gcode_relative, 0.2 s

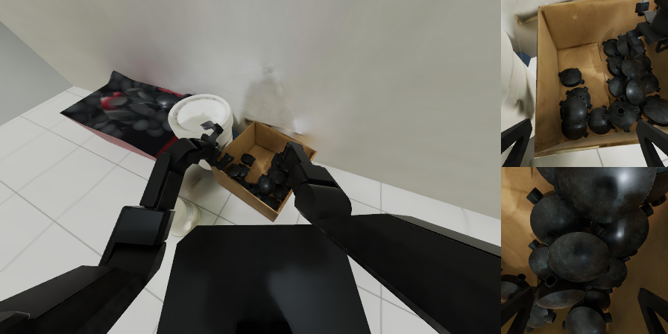R 590 -144 156, -9 11 -99, -46 -89 -6, 99. L 569 140 358, 50 -49 -71, -72 -70 -2, 99. Base. Camera 220 25 821, 51 1 -86, -1 -100 -1

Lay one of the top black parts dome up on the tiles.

T1 G91 G1 X2.3 Y1.4 Z-0.5 A0.1 B-0.3 C0.0 S98.8
T2 G91 G1 X-0.7 Y-0.7 Z-3.2 A-0.3 B0.2 C0.1 S99.3
